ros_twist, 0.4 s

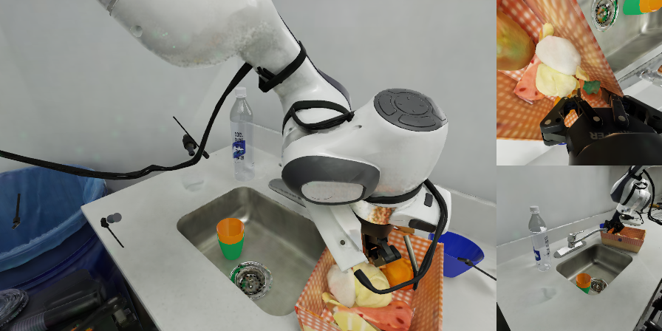R 610 -220 215, 35 15 -92, 43 85 30, 53. Camera 193 -345 614, 60 64 -49, 72 -69 -3

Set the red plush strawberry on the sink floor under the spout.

twist: {linear: {x: 0.002, y: 0.000, z: -0.004}, angular: {x: 0.00, y: 0.00, z: 0.00}}
gripper: {position: 0.054}
